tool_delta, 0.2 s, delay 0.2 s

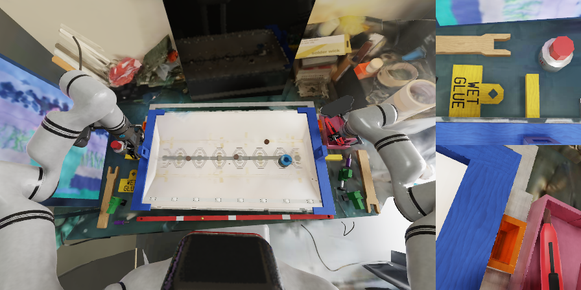R 455 725 297, 28 93 23, 90 -34 29, 19. L -321 592 217, -15 99 0, 2 0 100, 55. Camera 750, -6 94 35, 100 6 0

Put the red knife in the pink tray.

R502500499500500500513 L500500500500500500501
